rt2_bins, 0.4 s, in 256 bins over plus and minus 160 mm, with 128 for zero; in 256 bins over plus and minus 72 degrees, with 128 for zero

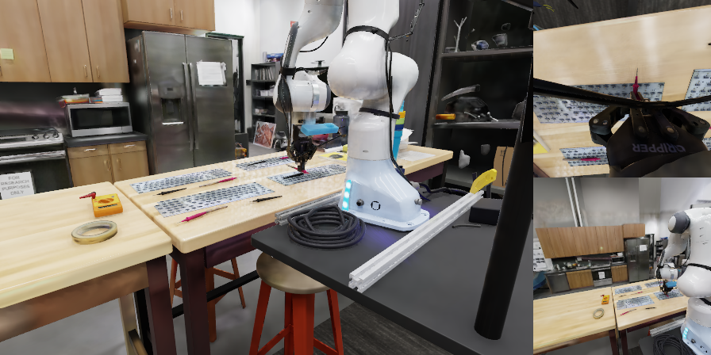R 346 -136 50, 1 0 -100, 19 98 0, 10. Camera -413 720 358, 71 -64 -29, -67 -74 -1

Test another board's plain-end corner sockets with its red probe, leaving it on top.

0 142 132 129 127 125 76 255
